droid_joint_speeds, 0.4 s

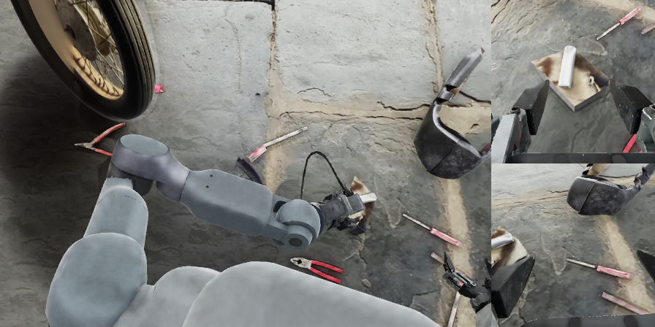R joints -118 55 62 106 37 -9 -24, 313 -464 274, 81 13 -58, 15 -99 -2, 101. L joints 18 -69 65 -105 -73 28 -45, 356 -174 238, 44 -52 -73, -77 -64 0, 60. Camera 102 53 1207, 28 9 -96, 31 -95 0

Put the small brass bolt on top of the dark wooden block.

done
